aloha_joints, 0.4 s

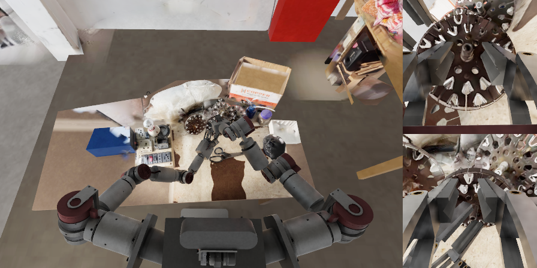R joints 159 -104 -104 -54 -5 86 21, 568 -48 140, 61 11 -78, 24 -97 5, 23. L joints 32 100 40 -43 23 60 -97, 541 -60 78, 88 -46 -16, -42 -56 -71, 34. Camera -2 38 1191, 42 0 -91, 0 -100 1
[0.566, 1.751, 0.705, -0.755, 0.409, 1.047, -1.687, 0.41, 2.778, -1.808, -1.811, -0.941, -0.082, 1.500, 0.373, 0.28]

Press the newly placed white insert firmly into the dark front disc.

[0.566, 1.751, 0.705, -0.755, 0.409, 1.047, -1.687, 0.42, 2.780, -1.810, -1.805, -1.023, -0.080, 1.584, 0.358, 0.29]
